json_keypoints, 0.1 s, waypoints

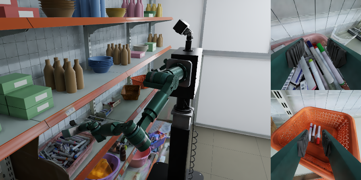R 459 -750 133, 81 -9 -58, -12 -99 -1, 28. L 538 562 130, 82 -33 -47, -38 -93 -1, 45. Camera -225 1396 779, 35 -87 -34, -93 -37 0
{"right": {"points": [361.6, -738.6, 202.6, 461.8, -725.9, 133.6, 456.1, -773.4, 133.2]}, "left": {"points": [439.6, 601.6, 187.3, 525.2, 532.0, 130.1, 549.8, 592.0, 130.7]}}

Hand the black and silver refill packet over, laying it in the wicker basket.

{"right": {"points": [362.2, -738.8, 203.5, 461.8, -725.8, 133.6, 456.0, -773.4, 132.9]}, "left": {"points": [441.3, 614.5, 187.4, 525.9, 544.3, 130.0, 551.0, 602.1, 130.7]}}
